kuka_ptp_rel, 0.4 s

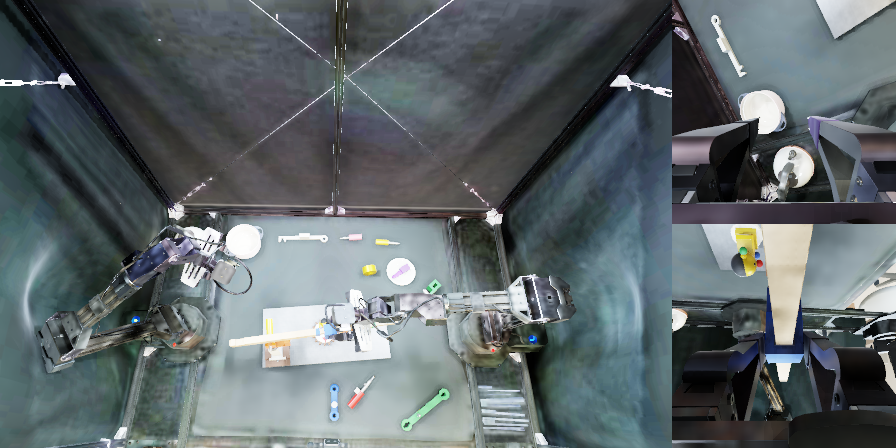R joints 1 -7 18 13 31 -15, -38 7 243, -13 73 -67, -99 -16 1, 28. L joints 39 -42 29 2 83 65, 140 317 267, 24 -25 -94, -85 41 -33, 43. Camera -232 12 1256, 45 -1 -90, 1 -100 2

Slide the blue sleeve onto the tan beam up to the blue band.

R: PTP_REL {A1 0.36, A2 1.93, A3 -1.87, A4 -0.47, A5 -0.12, A6 0.62}
R: GRIP(23.6)
L: PTP_REL {A1 -0.13, A2 -0.48, A3 -0.02, A4 -0.08, A5 -0.08, A6 0.01}
L: GRIP(44.4)
